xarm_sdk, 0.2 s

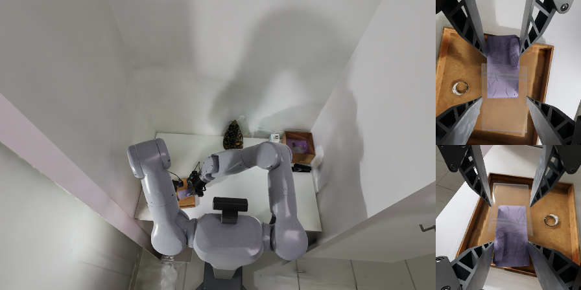R 274 204 45, -21 56 -80, 94 34 0, 37. L 248 266 43, 8 -21 -97, -94 -34 0, 54. Camera -194 25 1187, 56 3 -83, 6 -100 0
right.set_servo_cartesian([273.7, 203.5, 44.6, -179.7, -36.6, 109.7])
right.set_gripper_position(378)
left.set_servo_cartesian([248.3, 266.0, 43.4, -179.9, -13.2, -69.8])
left.set_gripper_position(556)

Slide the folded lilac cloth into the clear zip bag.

right.set_servo_cartesian([270.7, 209.7, 45.7, -179.8, -37.0, 109.8])
right.set_gripper_position(348)
left.set_gripper_position(458)
